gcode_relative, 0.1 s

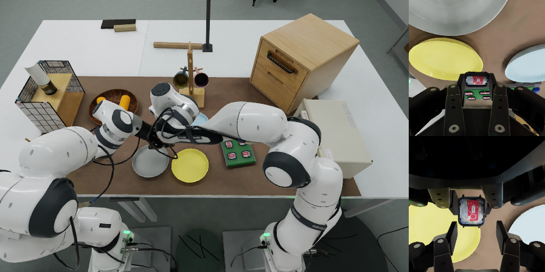R 397 121 130, 0 -2 -100, 100 2 0, 53. L 390 151 117, 1 -65 -76, 100 2 0, 37. Camera -156 -12 1037, 53 -2 -85, -1 -100 2

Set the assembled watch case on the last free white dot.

T1 G91 G1 X0.2 Y-0.2 Z-3.1 A0.0 B0.0 C0.0 S52.3
T2 G91 G1 X0.0 Y0.0 Z0.0 A0.0 B0.0 C0.0 S0.0
